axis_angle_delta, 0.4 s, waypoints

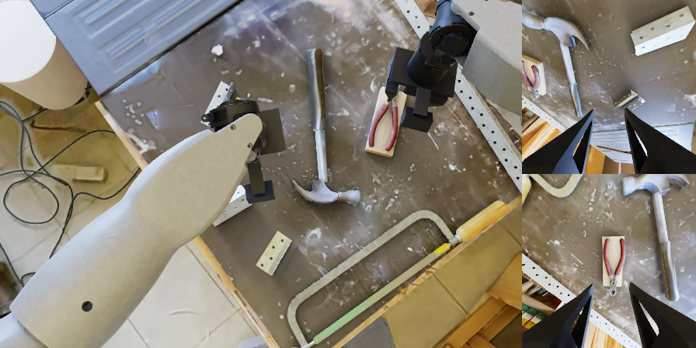R 639 -241 113, -16 8 -98, 50 86 -1, 54. L 635 36 126, 17 -16 -97, 10 98 -15, 47. Camera 436 85 914, 17 -5 -98, -26 -97 0

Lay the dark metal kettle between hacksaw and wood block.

right position: 1.3 8.6 -1.9; rotation: 0.03 0.02 1.00 10.0; gripper: 5.4
left position: -1.7 8.4 0.5; rotation: 0.75 0.10 0.65 6.7; gripper: 4.8
